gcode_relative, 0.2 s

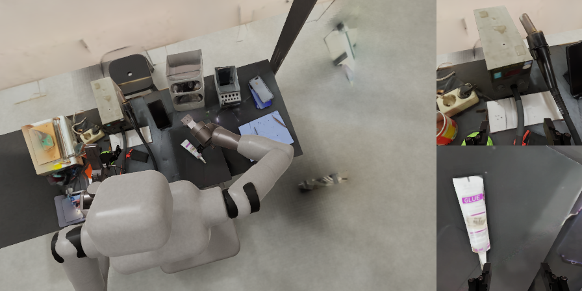R 291 -186 102, 0 0 -100, 44 -90 0, 63. L 362 238 223, 81 -11 -58, -14 -99 -1, 70. Camera 1 -172 1449, 20 -5 -98, -25 -97 0

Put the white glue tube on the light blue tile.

T1 G91 G1 X1.9 Y19.8 Z-1.3 A-0.1 B-0.3 C1.9 S63.5
